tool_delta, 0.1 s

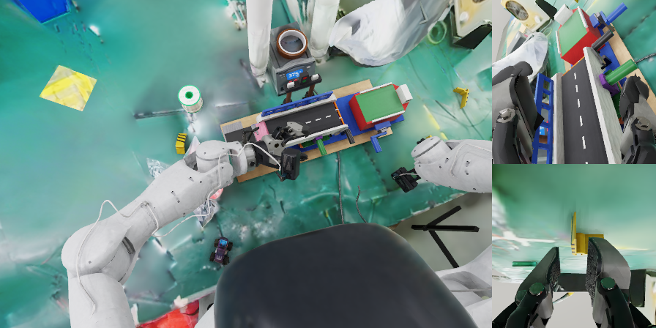R 554 1004 264, 40 86 30, -60 0 80, 23. L 150 850 250, 93 22 29, 6 70 -72, 70. Camera 1044, 0 98 22, 100 0 0

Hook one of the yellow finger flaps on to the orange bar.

R500501520500500499500 L500500500500500500501
